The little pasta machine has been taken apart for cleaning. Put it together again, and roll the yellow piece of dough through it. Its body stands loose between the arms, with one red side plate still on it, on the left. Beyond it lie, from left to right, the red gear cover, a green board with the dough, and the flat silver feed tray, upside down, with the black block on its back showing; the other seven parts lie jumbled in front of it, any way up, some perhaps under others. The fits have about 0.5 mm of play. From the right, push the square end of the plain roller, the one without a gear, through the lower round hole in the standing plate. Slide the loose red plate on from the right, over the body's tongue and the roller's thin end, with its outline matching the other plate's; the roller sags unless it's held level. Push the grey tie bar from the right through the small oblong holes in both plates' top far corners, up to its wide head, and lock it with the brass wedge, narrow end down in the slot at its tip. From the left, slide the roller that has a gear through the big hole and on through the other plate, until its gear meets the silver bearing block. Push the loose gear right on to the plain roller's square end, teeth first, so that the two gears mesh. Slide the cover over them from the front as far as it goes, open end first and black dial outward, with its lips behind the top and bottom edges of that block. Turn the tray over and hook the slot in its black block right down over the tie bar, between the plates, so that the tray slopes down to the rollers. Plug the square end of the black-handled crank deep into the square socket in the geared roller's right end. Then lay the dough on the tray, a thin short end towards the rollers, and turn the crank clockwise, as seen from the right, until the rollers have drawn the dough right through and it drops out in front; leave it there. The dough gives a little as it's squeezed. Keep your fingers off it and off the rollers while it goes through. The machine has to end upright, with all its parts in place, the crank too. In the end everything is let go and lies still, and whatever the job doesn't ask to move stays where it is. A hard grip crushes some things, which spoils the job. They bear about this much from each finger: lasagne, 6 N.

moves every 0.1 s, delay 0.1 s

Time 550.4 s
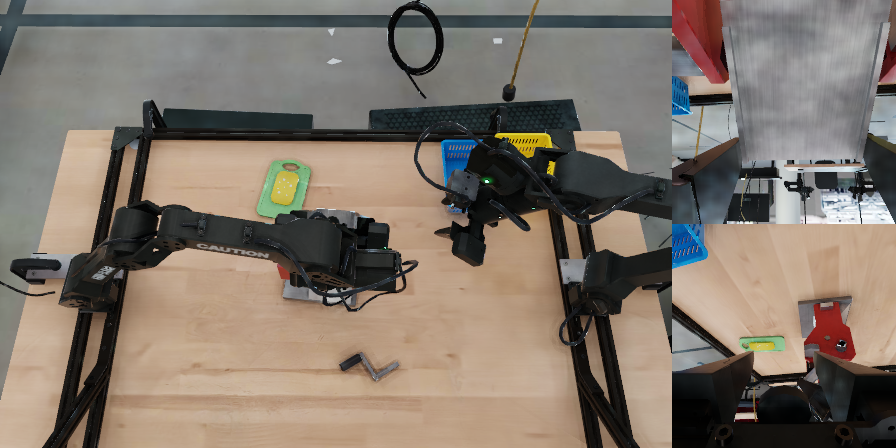C567 R538712341444582516473501404055 L493716345509565575401501511066

hold
L500502500
L500504500
L500505500
L500505500
L500503500
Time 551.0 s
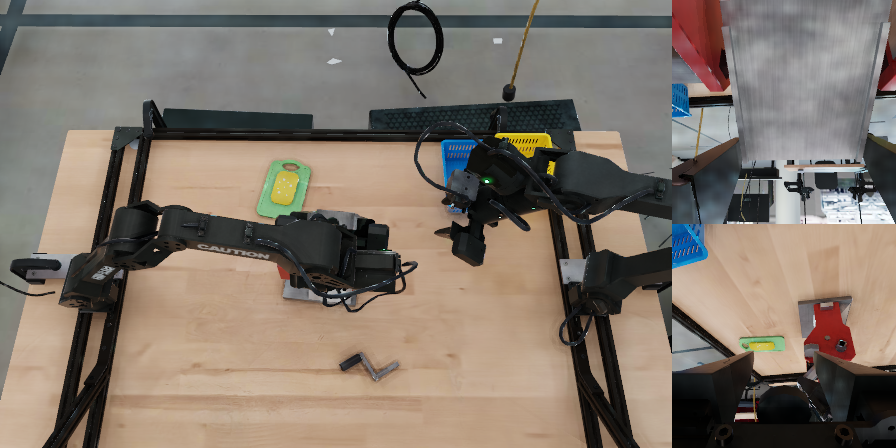C567 R538712341444582516473501404055 L493718345509565575401501511066

L500504500
L500504500
L500502500
L500502499
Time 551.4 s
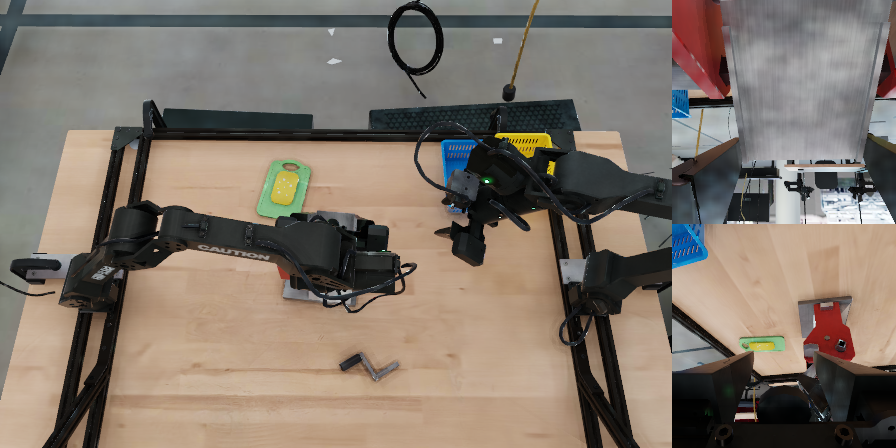C567 R538712341444582516473501404055 L493719345510565576401501512066

L500502499
hold
hold
hold
L499502500
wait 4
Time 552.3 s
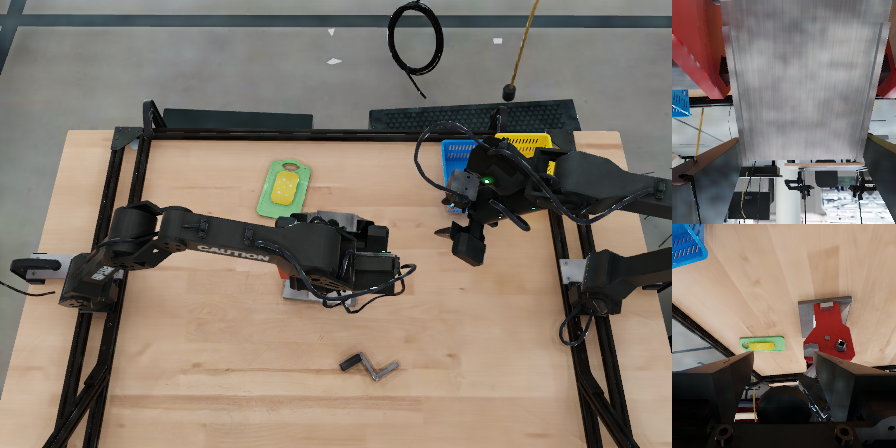C567 R538712341444582516473501404055 L493719345510564576401502512066

L500501500500500500514
L500501500500500500511
L500501500500500500509
hold
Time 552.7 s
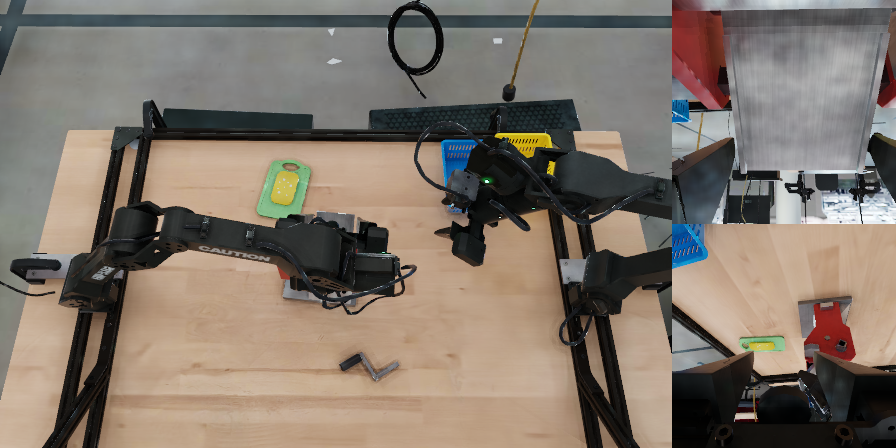C567 R538712341444582516473501404055 L493720345509565575401501512075

L500498500
hold
hold
hold
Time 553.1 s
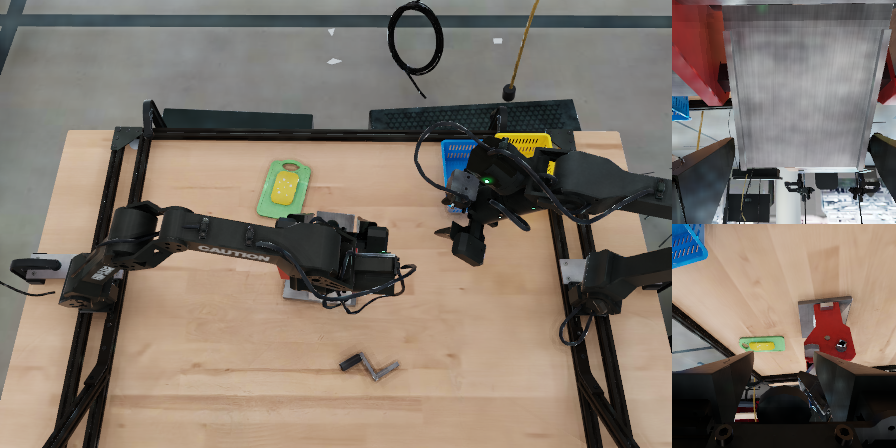C567 R538712341444582516473501404055 L493720345510565575401501512075

L499491492
L498483483
L497476484
L496474490
L499484496
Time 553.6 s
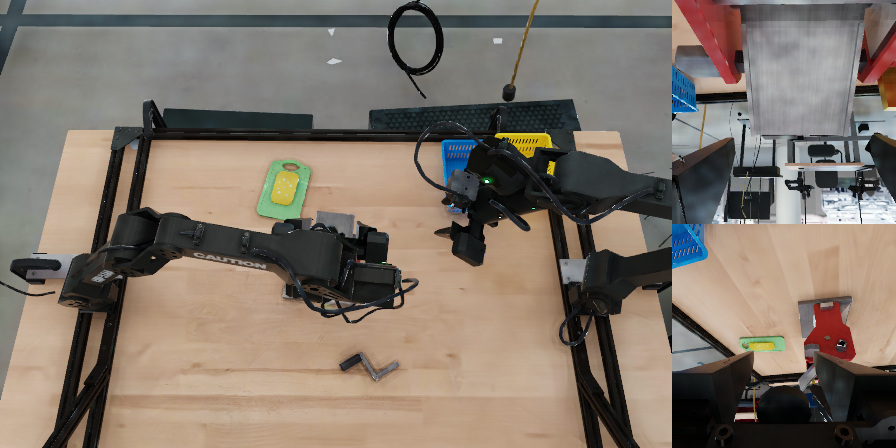C567 R538712341444582516473501404055 L493712340510565576401502512075

L500495498
hold
hold
hold
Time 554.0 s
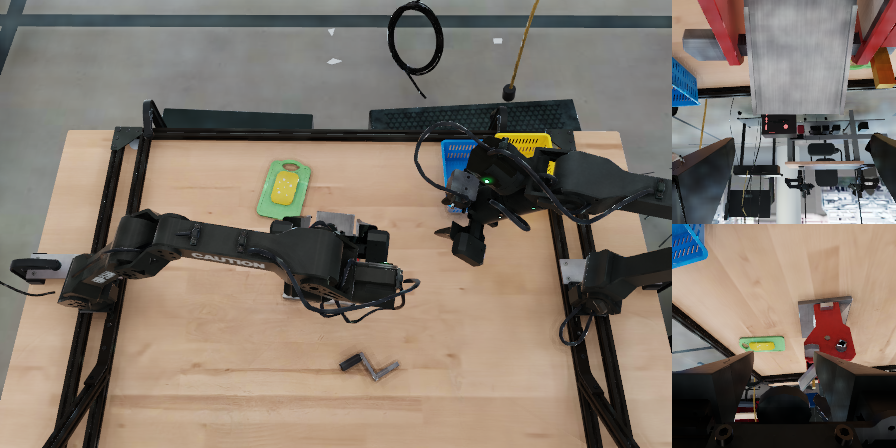C567 R538712341444582516473501404055 L493710339510565576401501512075

L499500499499500499500
L498501497497498496500
L497502493494496492500
L495502489491494488500
L493503485488492484500
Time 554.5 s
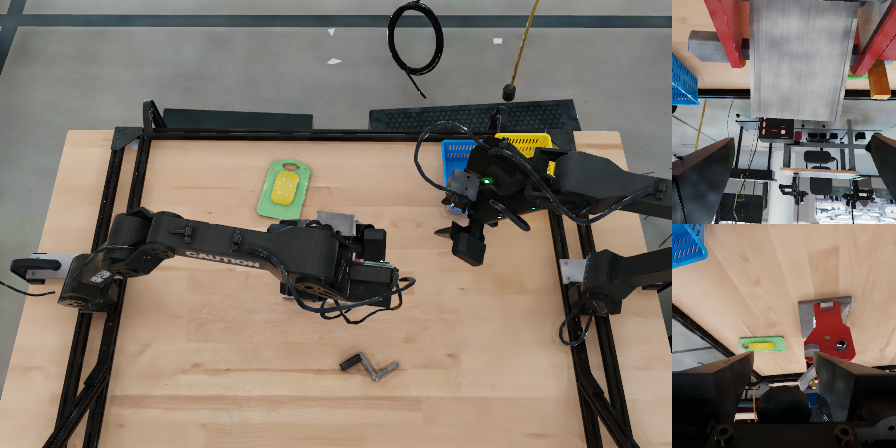C567 R538712341444582516473501404055 L492710338512568573401509508075

L492504482486491481500
L490504480483489479500
L489505477480488477500
L487507475477487477500
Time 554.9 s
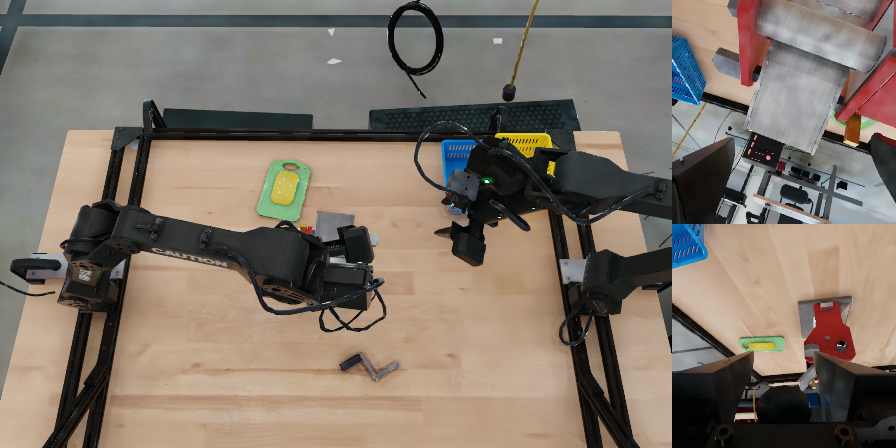C567 R538712341444582516473501404055 L488712331522577560407535489075

L485507474476486477500
L483507472474486478500
L482507470472486479500
L481507470470487480500
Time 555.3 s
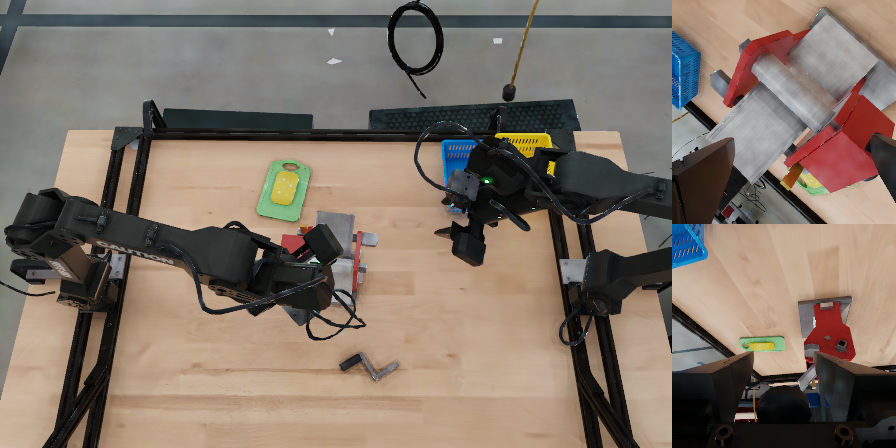C567 R538712341444582516473501404055 L482714320538584539427553457075

L480508471470487482500
L479508471470488484500
L478507472470489486500
L478508474470491489500
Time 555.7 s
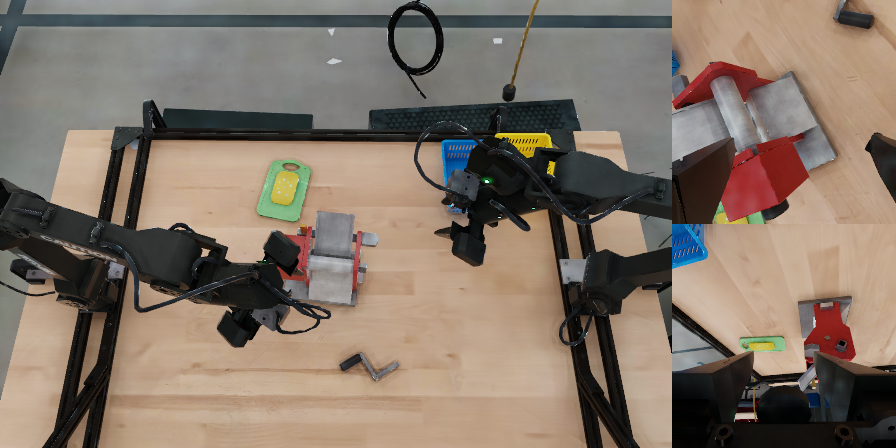C567 R538712341444582516473501404055 L474717308554583514451544425075

L478508476472492491500
L479508479475494493500
L481506481477495494500
L483505485481496496500
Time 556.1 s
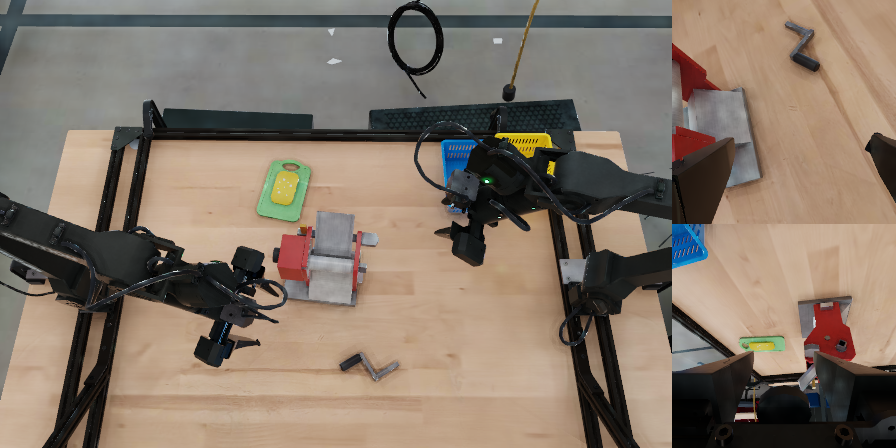C567 R538712341444582516473501404055 L465721299564576491465519408075

L486504487484498497500
L490503491488499498500
L494502495493499499500
L497501498
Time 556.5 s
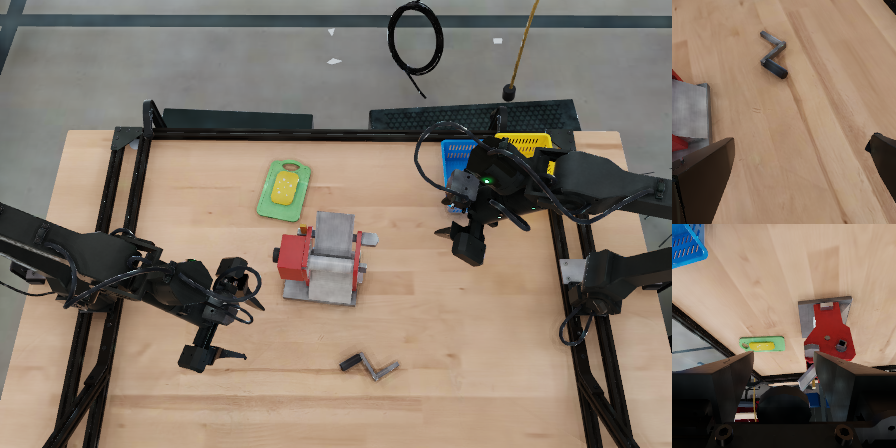C567 R538712341444582516473501404055 L460722295567571479469501405075

hold
hold
hold
hold
R498496497500500500476
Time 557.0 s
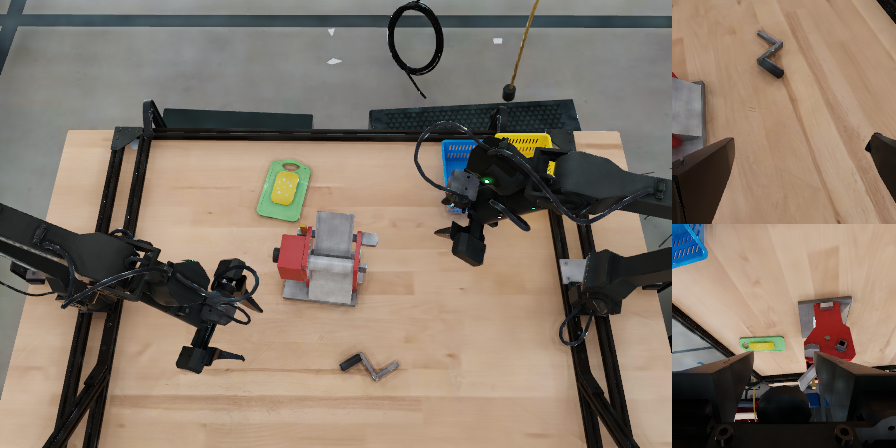C567 R538712341444582516473501404055 L460722294568570478470499405075

R497493494500501500476
R498494496500500500485
hold
hold
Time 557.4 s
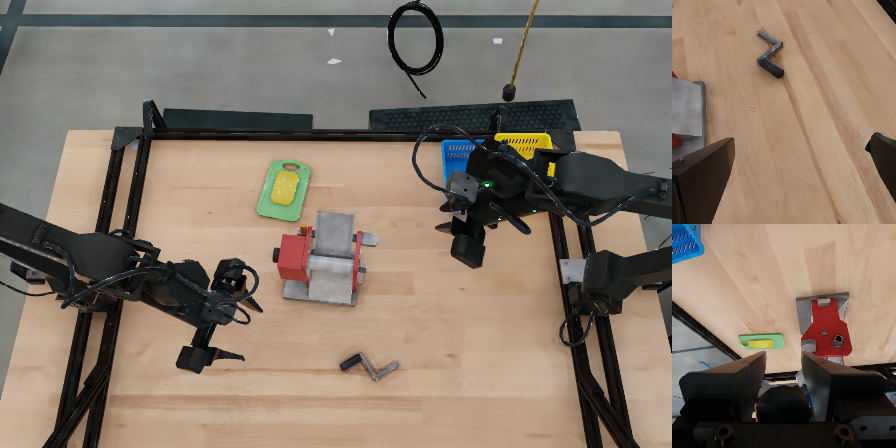C567 R537710340445582517472501404032 L460722294568570478470499405075

hold
hold
R498501498
R493502494499497497500
R487503490499494493500
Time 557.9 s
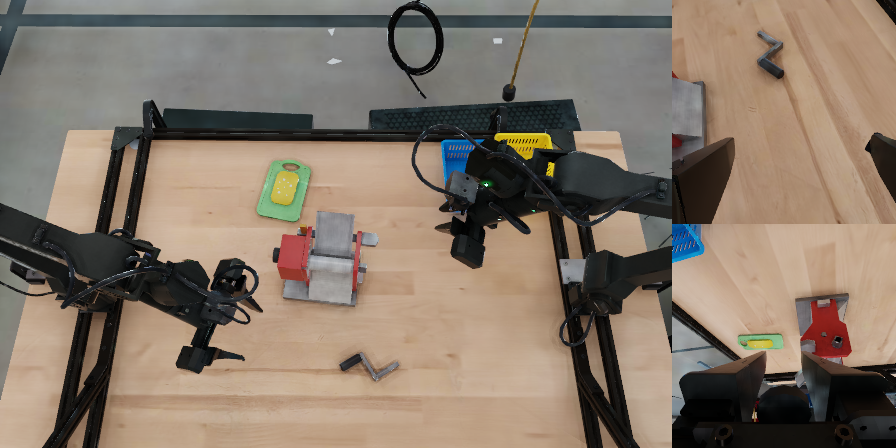C567 R536710340445582516474501404032 L460722294568570478470499405075

R481505484499491490500
R476509477500489488500
R473512471500487486500
R471516466501485484500
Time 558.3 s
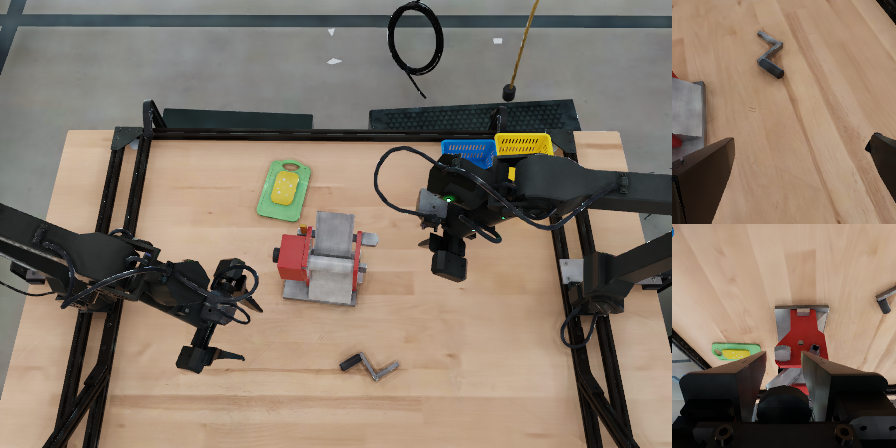C567 R528713332456589508487503401032 L460722294568570478470499405075

R471521461501484483500
R472525455502483483500
R475530451503482482500
R480533450504482482500
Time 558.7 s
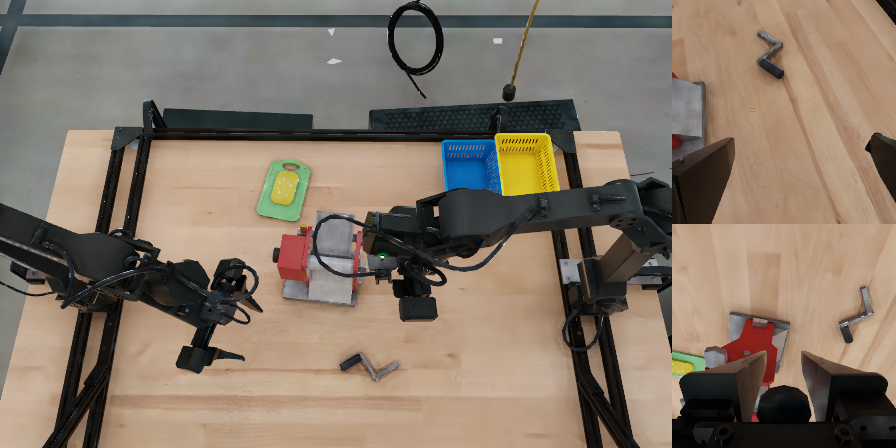C567 R517722315477597502511505401032 L460722294568570478470499405075

R485535450505483483500
R491536451505484485500
R496536455505485486500
R500532461505486487500
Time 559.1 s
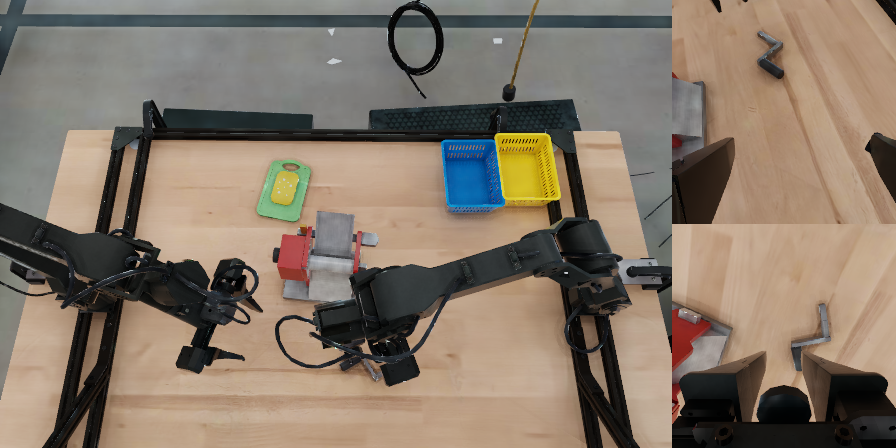C567 R512736295499600506535506407032 L460722294568570478470499405075

R502527468505489490500
R503520477503492493500
R502512487502495496500
R501505495
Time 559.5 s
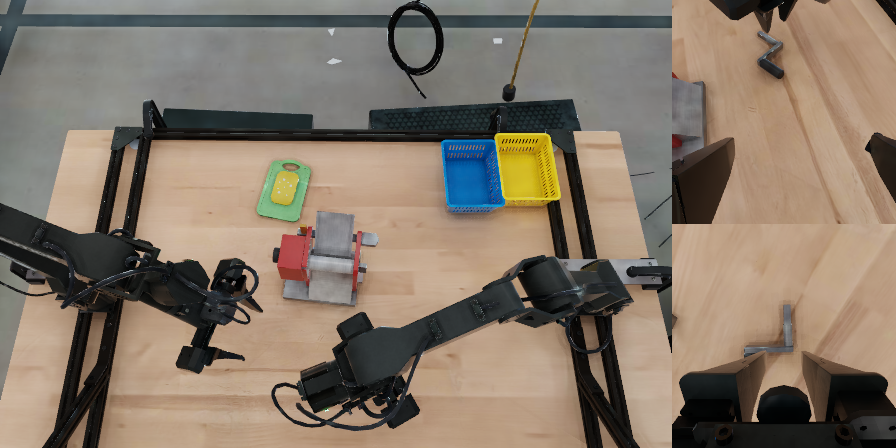C567 R512746284510599512549506413032 L460722294568570478470499405075

hold
hold
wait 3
R501510502
R503529505
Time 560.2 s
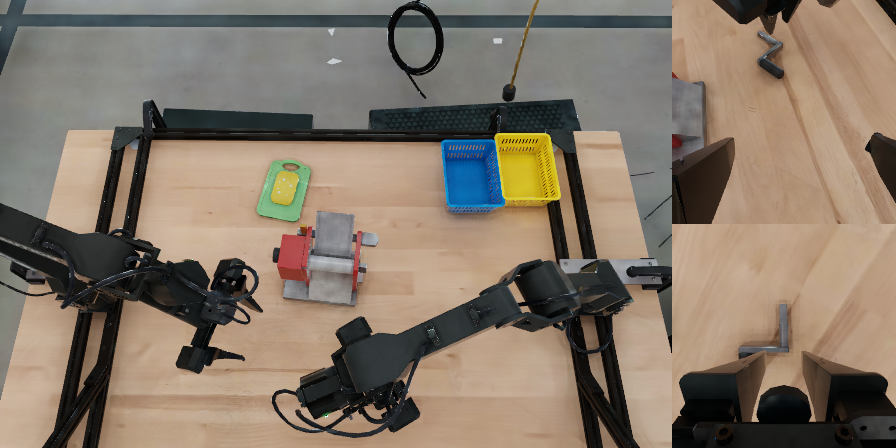C567 R513748283511599513550506413032 L460722294568570478470499405075

R505535507
R503520504
R500505501
hold
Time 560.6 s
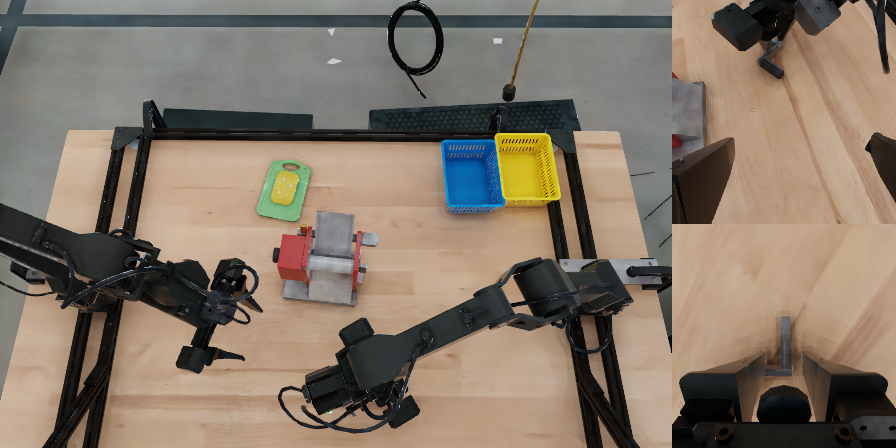C567 R514757285510599513550506413032 L460722294568570478470499405075

hold
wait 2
L503496502500500500462
L505493504500500500462
L504494503501500500475
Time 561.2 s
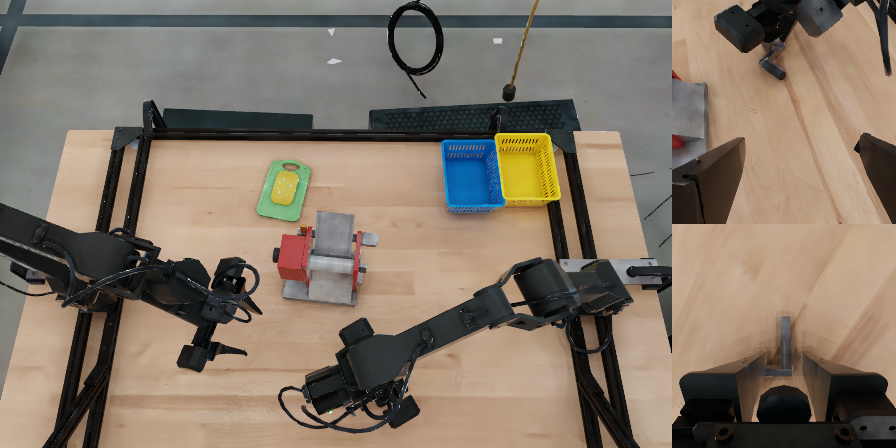C567 R514757285510599513550506413032 L460721295568570478470499405053

L501499500500500500494
hold
hold
hold
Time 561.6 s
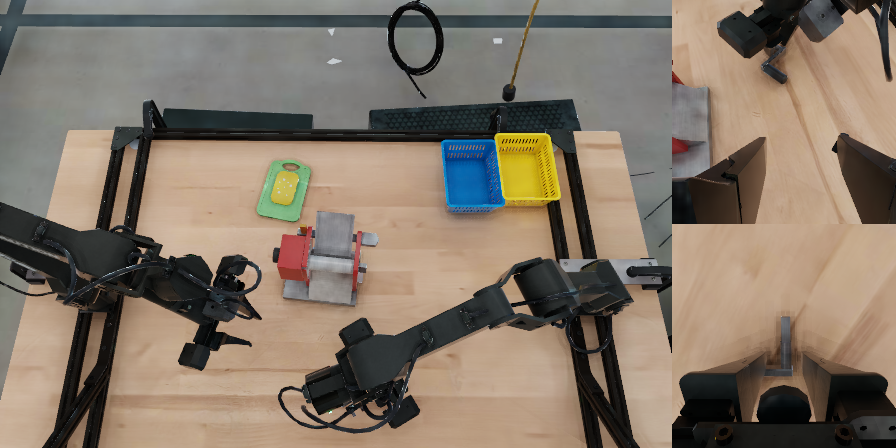C567 R514757285510599513550506413032 L461721295568570478469500405038

hold
L503500502502499500500
L513499508507497499500
L525499516513495499500
L535499523519492499500
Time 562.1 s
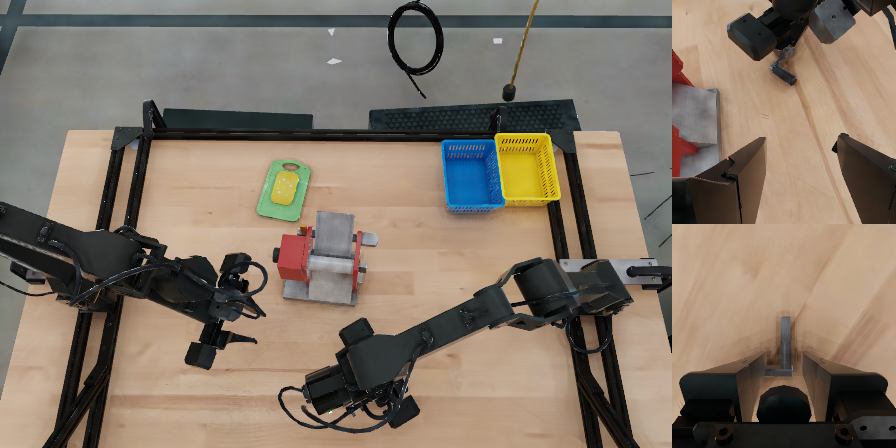C567 R514757285510599513550506413032 L464721297569571484472505404038

L542500528523490499500
L545502531526489500500
L544504533527489501500
L542505533527490502500
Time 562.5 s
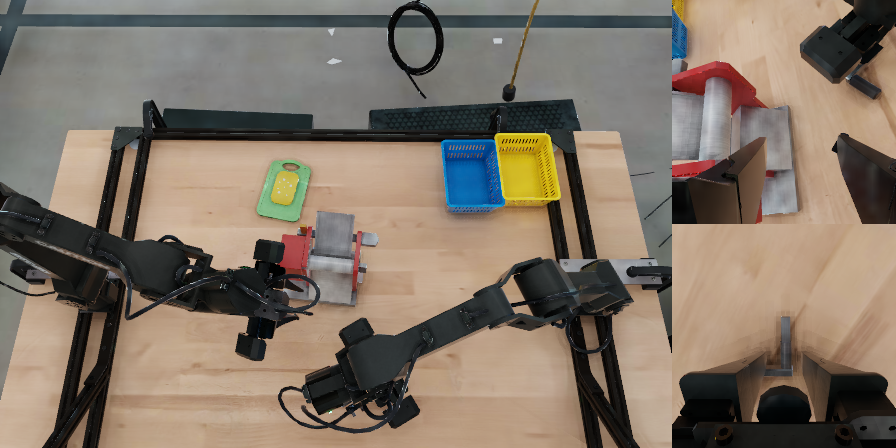C567 R514757285510599513550506413032 L481721308569571516484537408038

L537505530525491503500
L530505524522492504500
L522505519517493503500
L513504511510496502500
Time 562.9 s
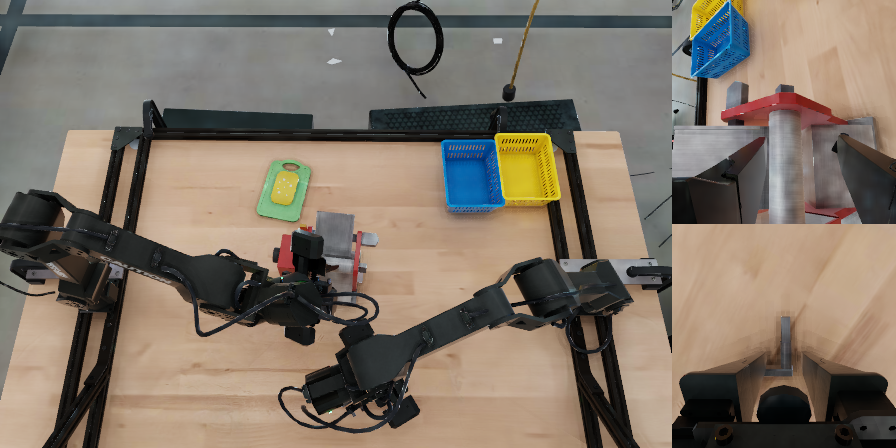C567 R514757285510599513550506413032 L494723320562563546491564424038

L505502504504498501500
hold
hold
hold
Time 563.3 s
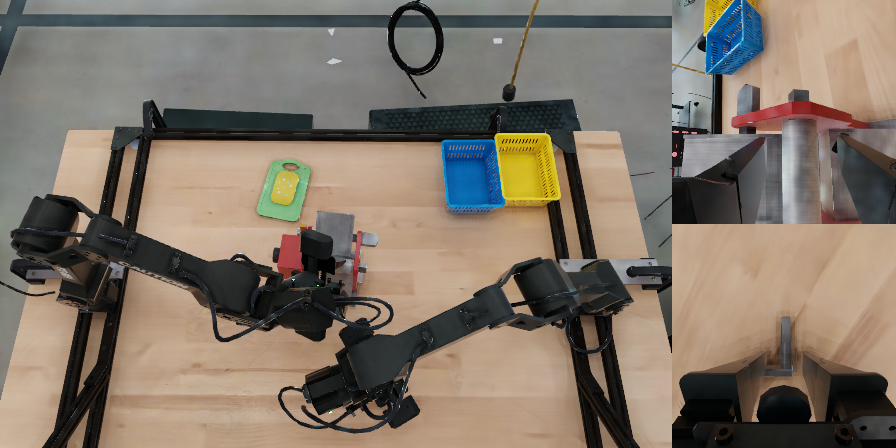C567 R514757285510599513550506413032 L496724322560561552492569428038

hold
L497504504502501500500
L489512511506501499500
L481518518510500499500
L483515516509500499500
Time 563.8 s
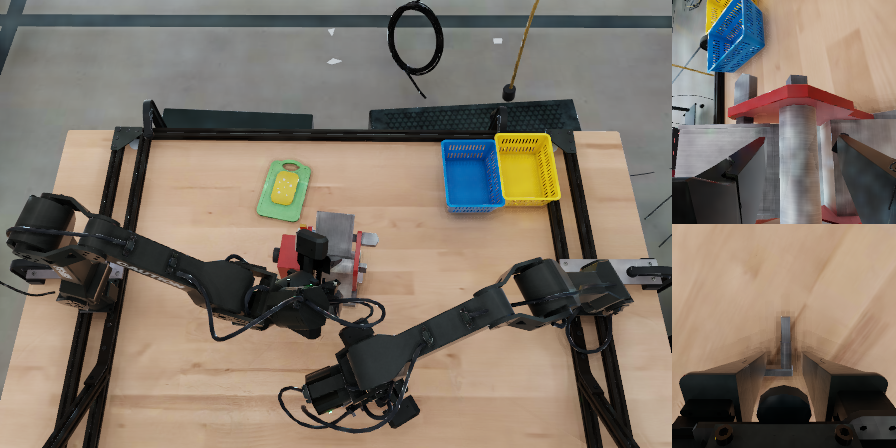C567 R514757285510599513550506413032 L494727324561558554491573432038

L491507508504500499500
L498501502
hold
hold
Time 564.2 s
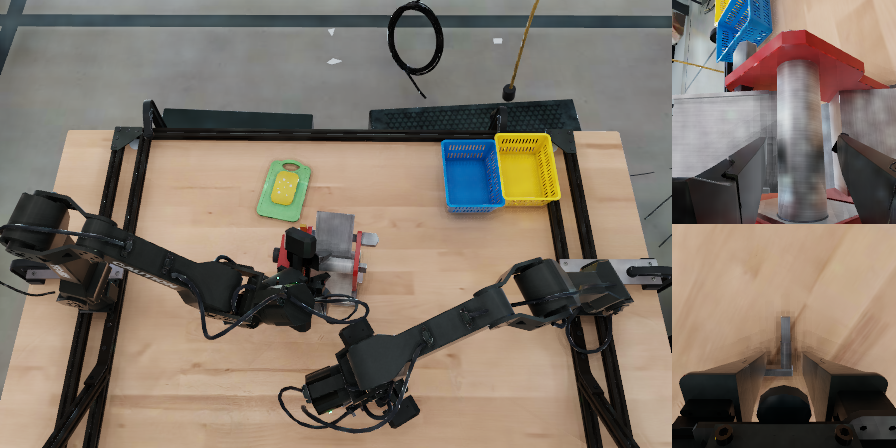C567 R514757285510599513550506413032 L490730327561554557492576436038

hold
L500500500500500500461
L500500500500500500461
L500499500500500500475
L500500500500500501476
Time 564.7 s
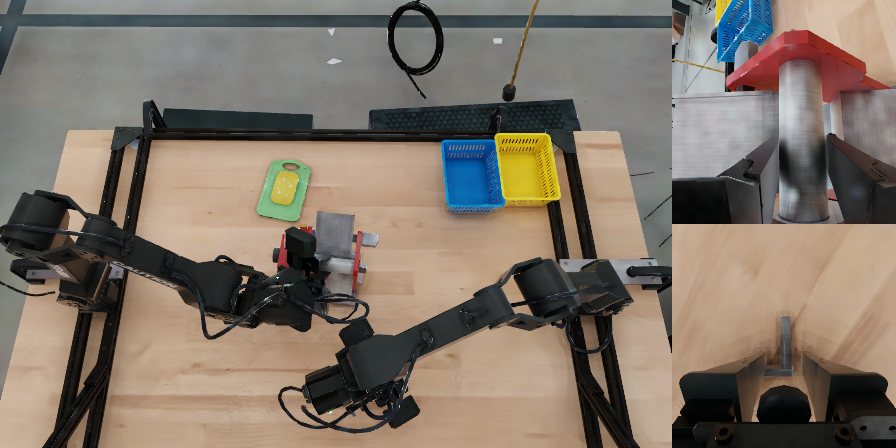C567 R514757285510599513550506413032 L490729328561554558492576436025

L500500500500500500476
hold
hold
hold
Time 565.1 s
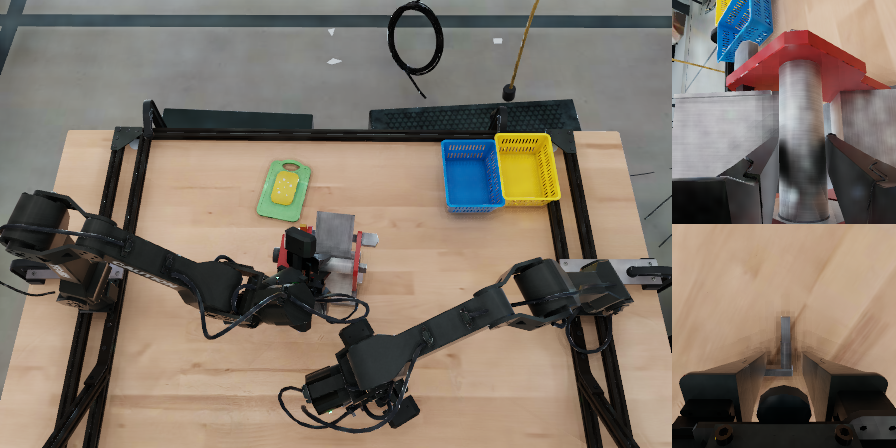C567 R514757285510599513550506413032 L490729328561554558492576436025

hold
L500500500494500501490
L501500499488500502490
L501499499485501502490
L500500499485501502490
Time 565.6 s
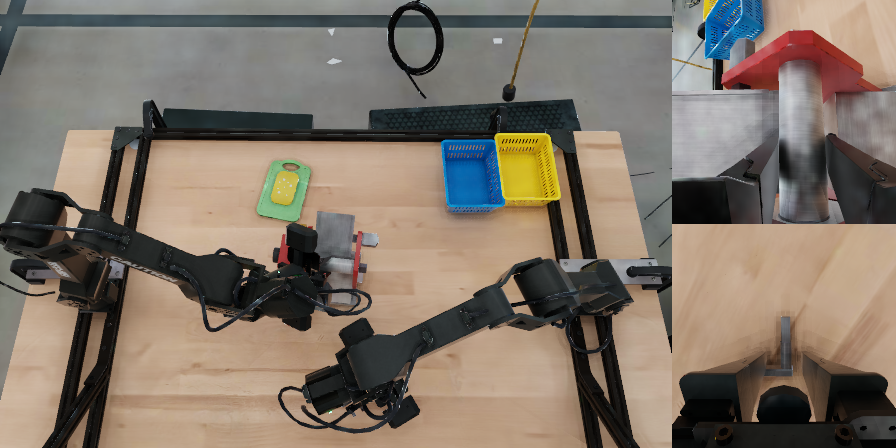C567 R514757285510599513550506413032 L490730328560561552491569428025

L501499499491500501490
L501500499
hold
hold
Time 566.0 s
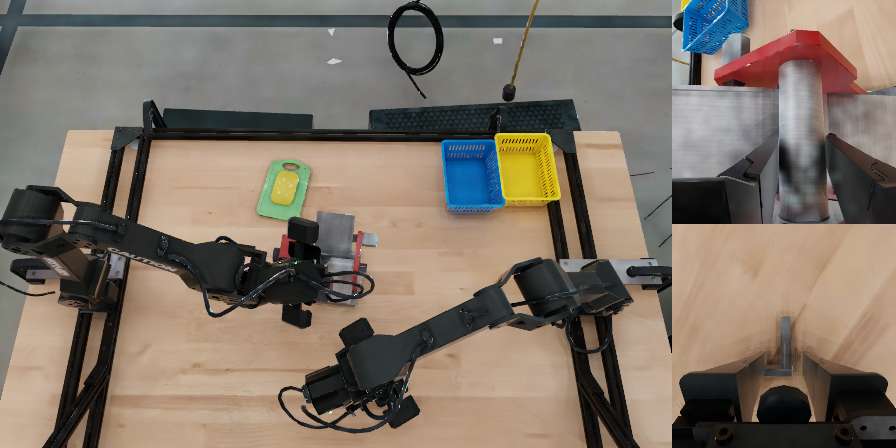C567 R514757285510599513550506413032 L490730327559567545491561421025

hold
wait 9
R500499500500501499469
R500500500500500499469
R500500500500500500481
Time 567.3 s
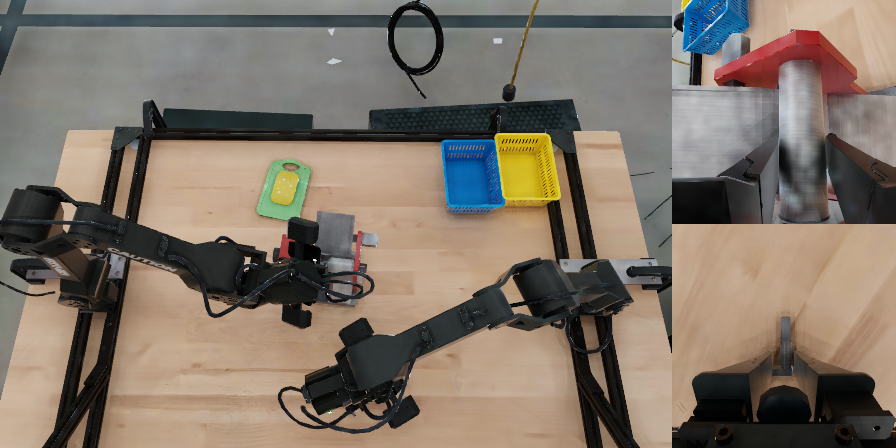C567 R514757285511599513550506413014 L490730327559567545491561421025

R500499500500500500491
R500499500500500500491
R499500500500500500491
R499500500
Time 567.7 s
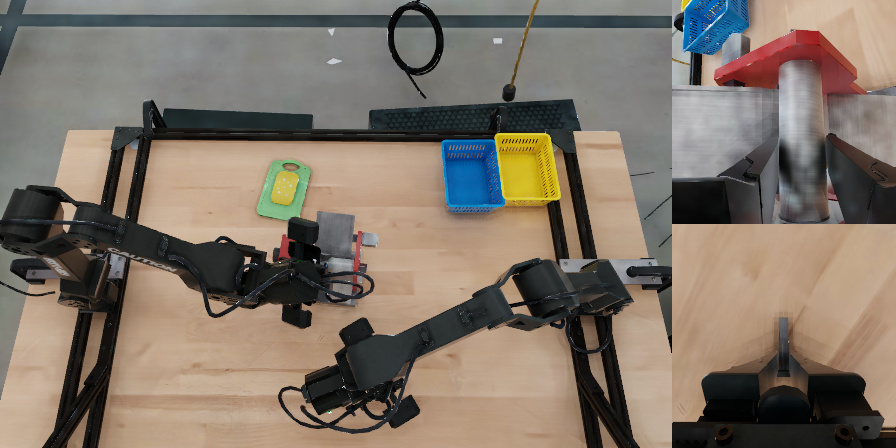C567 R514757285512598513550505413010 L490730327559567545491561421025

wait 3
R504485501
R508470503
R518461507
R526461510
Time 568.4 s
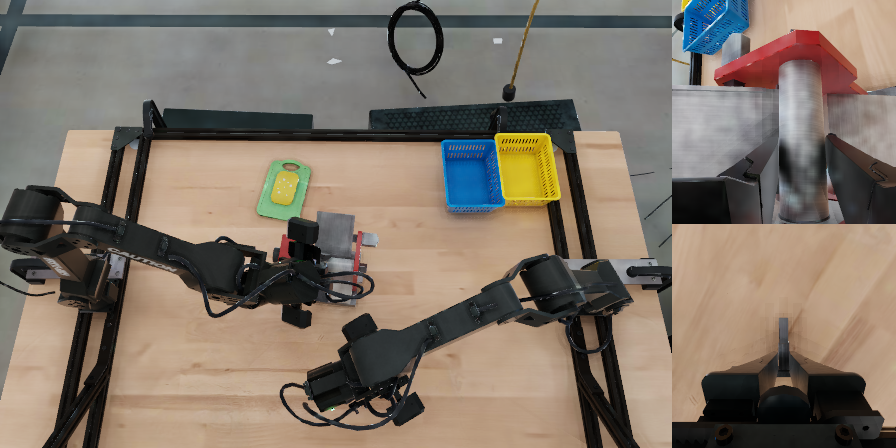C567 R516749286512598513550505413010 L490730327559567545491561421025

R518478506498480498491
R506493502497461495491
R501501500496451494491
R501500500495451494491
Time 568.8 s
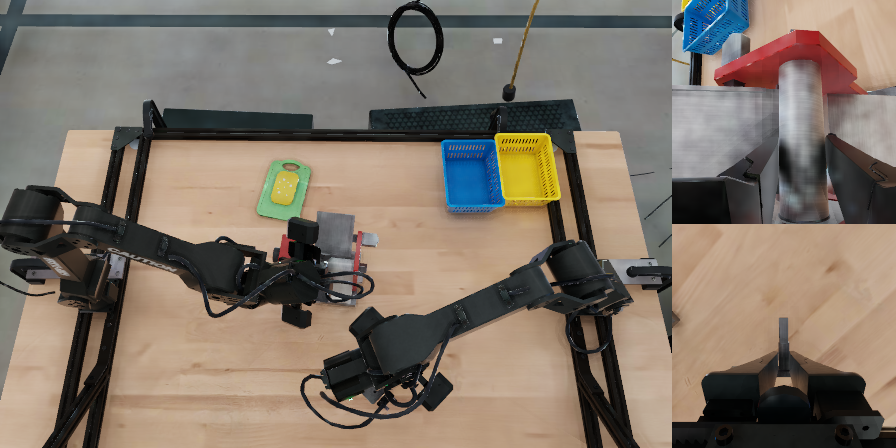C567 R521741288511598513576500435010 L490730327559567545491561421025

R500500500495451495491
R500499500495451495491
R501500500496451494491
R500500500496451494491
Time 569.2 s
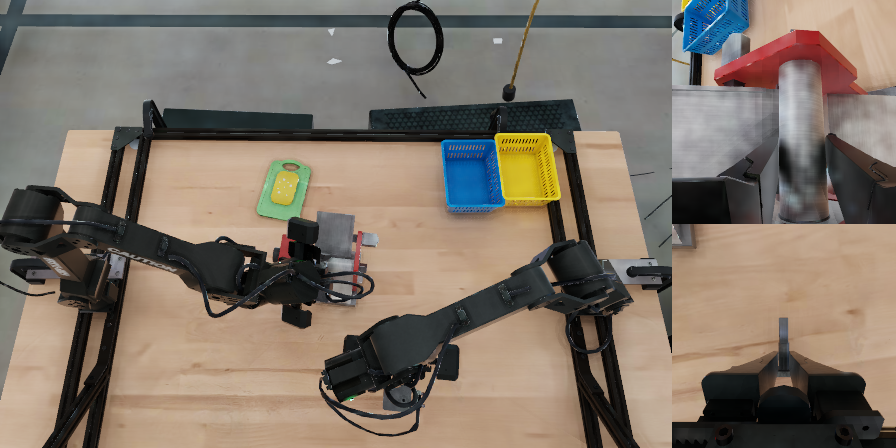C567 R522741288511599513599489497010 L490730327559567545491561421025

R500500500495452495491
R500499499495452495491
R500499500497471497491
R500499500499490499491
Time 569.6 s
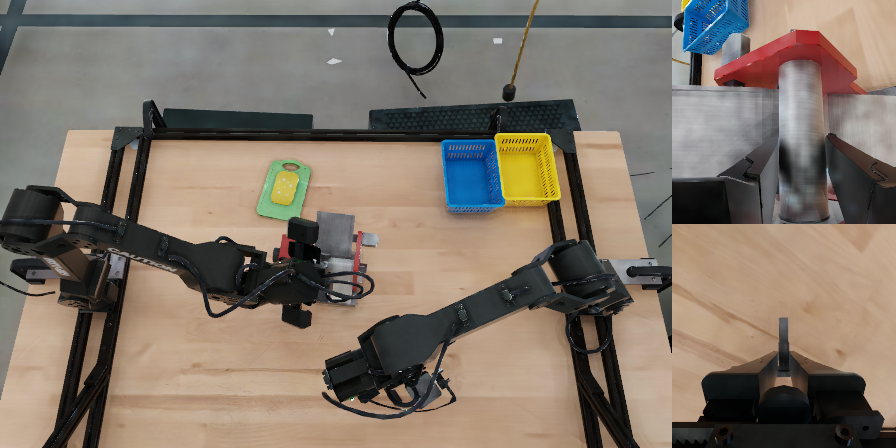C567 R522742288512599513580483558010 L490730327559567545491561421025

hold
hold
hold
R500500503502498500491
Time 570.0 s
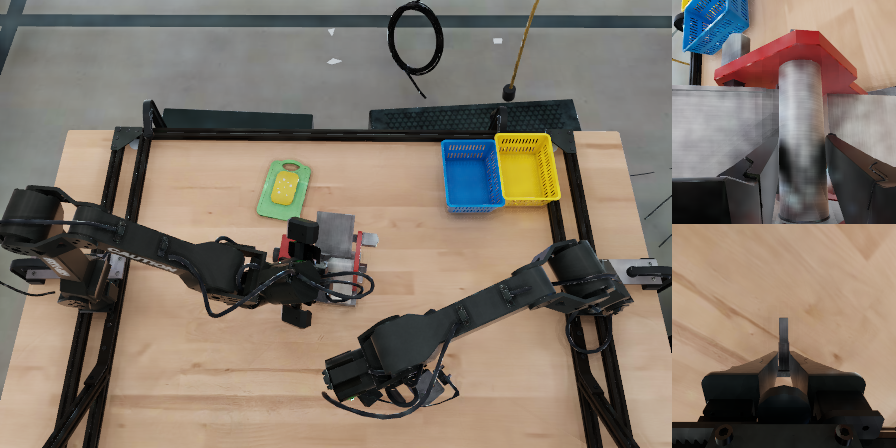C567 R522741288511599513578483561010 L490730327559567545491561421025

R499500511505494501491
R498500521510487501491
R497499531516481501491
R496496538520477500491
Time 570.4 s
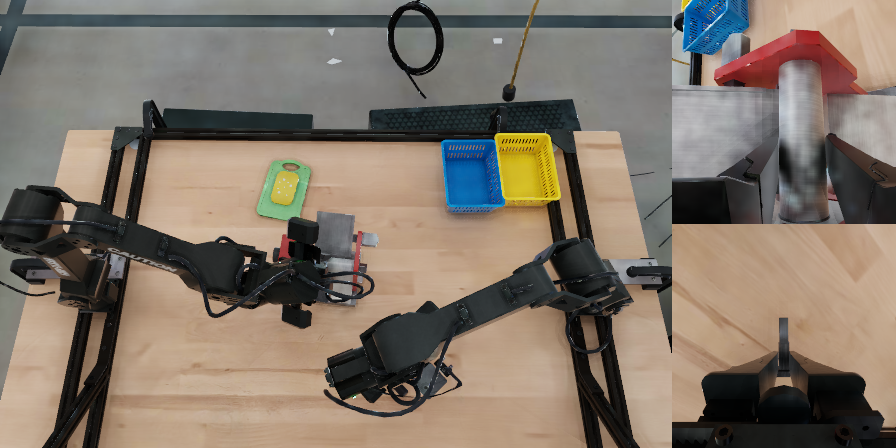C567 R521741294509597523570478568010 L490730327559567545491561421025

R497492543523475498491
R497488544525474495491
R497485543526474492491
R497482540525476491491
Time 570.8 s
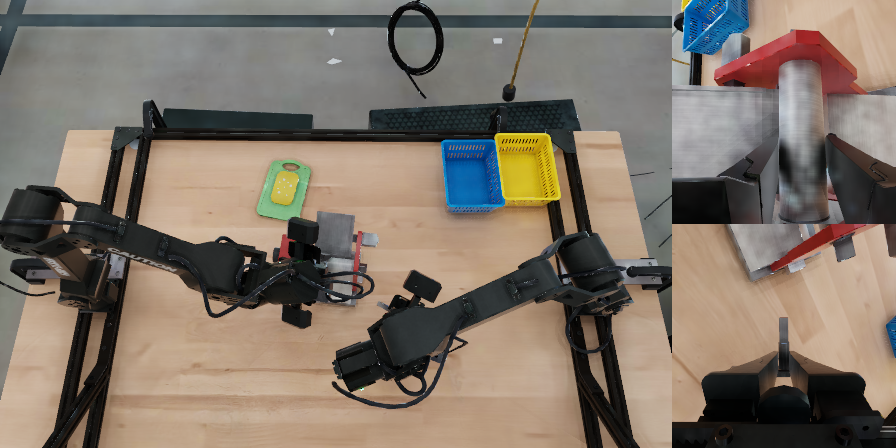C567 R520738310499585553541452577010 L490730327559567545491561421025

R498481534523479490491
R499483527521482490491
R500486520516487492491
R500491511510493495491
